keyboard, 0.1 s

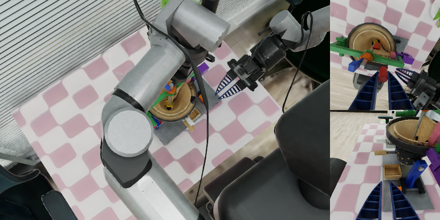R 184 1002 311, -69 49 -53, -62 -3 78, 14. L 55 825 320, -2 100 1, 55 0 83, 17. Camera 1120, 0 97 25, 100 0 0

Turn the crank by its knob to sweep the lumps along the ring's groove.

L> d1 s1 x17
